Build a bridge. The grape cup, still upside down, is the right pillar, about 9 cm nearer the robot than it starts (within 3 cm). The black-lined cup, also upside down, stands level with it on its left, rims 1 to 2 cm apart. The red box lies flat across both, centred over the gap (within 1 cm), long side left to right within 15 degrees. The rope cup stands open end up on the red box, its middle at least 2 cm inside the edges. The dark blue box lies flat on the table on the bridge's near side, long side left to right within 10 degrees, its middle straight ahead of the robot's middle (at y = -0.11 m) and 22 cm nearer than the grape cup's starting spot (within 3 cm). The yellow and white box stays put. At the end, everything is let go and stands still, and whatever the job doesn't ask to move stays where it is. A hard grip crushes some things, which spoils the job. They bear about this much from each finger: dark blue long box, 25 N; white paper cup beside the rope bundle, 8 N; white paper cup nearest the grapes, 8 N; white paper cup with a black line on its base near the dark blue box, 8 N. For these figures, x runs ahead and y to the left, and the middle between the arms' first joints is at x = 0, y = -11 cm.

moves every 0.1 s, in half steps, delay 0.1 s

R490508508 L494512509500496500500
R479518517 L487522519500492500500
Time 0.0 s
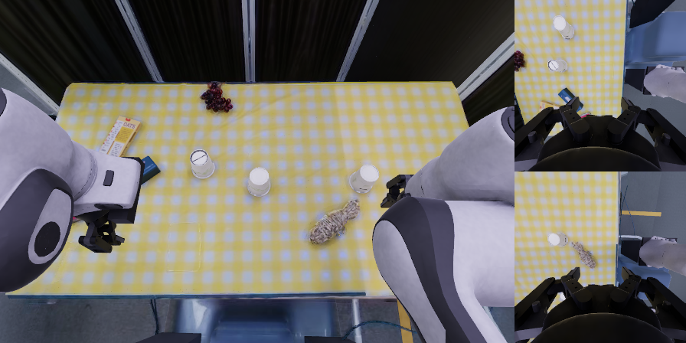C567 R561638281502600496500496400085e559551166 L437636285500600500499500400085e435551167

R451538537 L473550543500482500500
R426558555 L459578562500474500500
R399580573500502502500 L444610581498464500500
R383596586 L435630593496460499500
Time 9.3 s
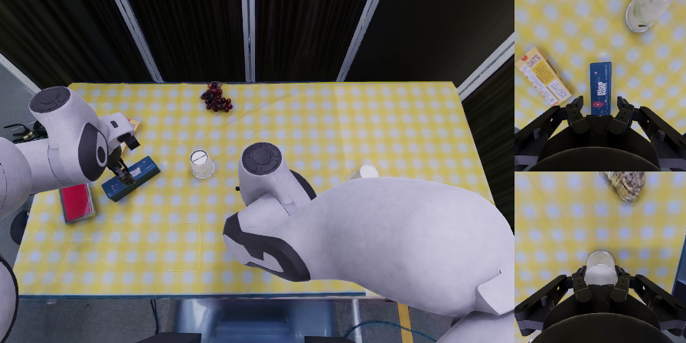C567 R500698306500600500499500400058e545553239 L406692331499600500563500422070e427554244

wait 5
R498508501 L500508502498498500500
R498512501 L497516503
R498512501500500500514 L497536503
R497508503500500500514 L497556505
R497494505502500500511 L498566508
R496482507 L497570512
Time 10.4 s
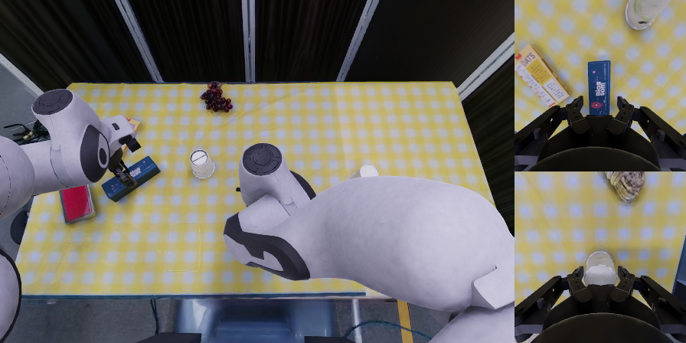C567 R500699305500600499499499400071e545553239 L406695329500600498563499422070e427555246

R498456508500502500500 L496560515
R500430506498506500500 L496548517
R509408504492524498500 L495532521
R518396503486540497500 L494522523
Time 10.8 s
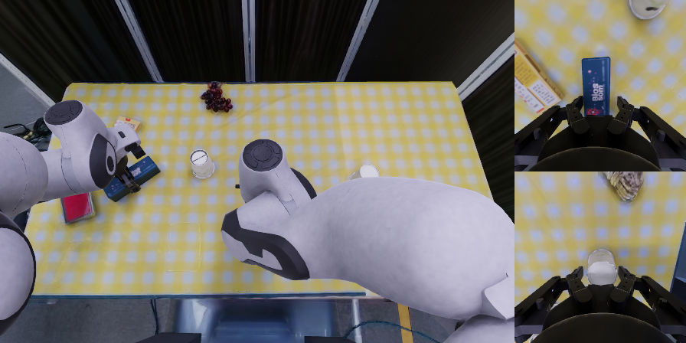C567 R500696306499600499497499400072e546552237 L406702328500600497563498422070e426558250

R532406504477564494500 L496514524504496499500
R544422507471582493500 L496510524
R561448513465596493500 L496510522
R576470519460604494500 L495510521
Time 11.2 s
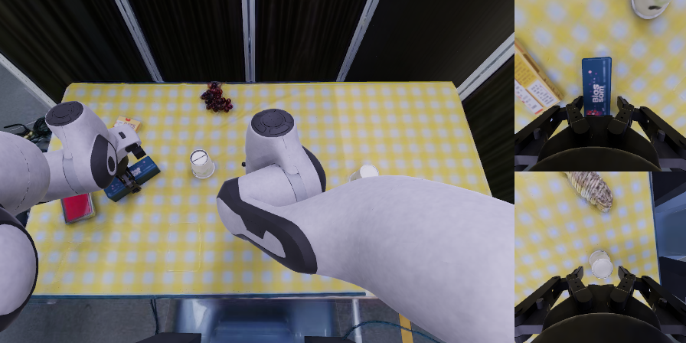C567 R503683307498599488467488406072e548549232 L406703329500600498564498423070e426559251

R583486523458604495500 L496510517504500501479
R584494526457602497500 L497508512502500500479
R578500526457598499500 L499506506502500500483
R574502527454596501500 L500502502500500500493
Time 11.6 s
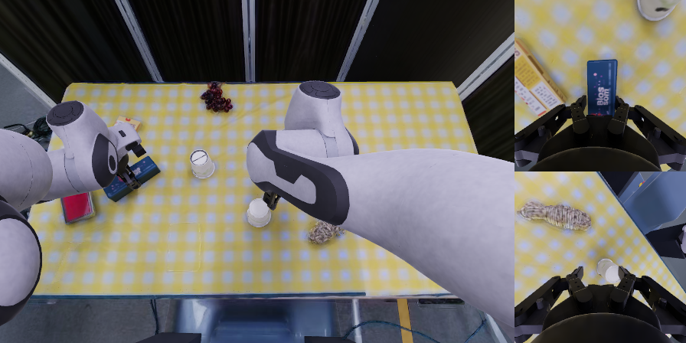C567 R516680309487595472427472438072e552550234 L406704331500600499564500423054e425560252

R572500527454594503500
R571500529452594502500
R573498529451592504500
R573498531451590506500
